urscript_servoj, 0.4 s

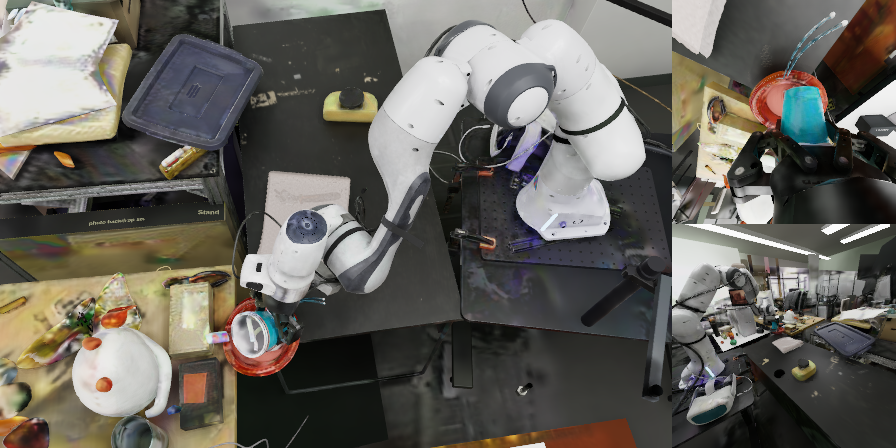R joints 11 41 20 -103 -23 161 0, 622 390 117, 25 24 -94, -69 73 0, 75. Camera 443 720 1252, 5 -46 -89, -100 -10 0
servoj([0.1951, 0.7084, 0.3523, -1.8032, -0.4015, 2.8139, 0.0020])
rq_move(36)

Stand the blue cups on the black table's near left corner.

servoj([0.0692, 0.5572, 0.4864, -1.8925, -0.3299, 2.7288, -0.1131])
rq_move(153)
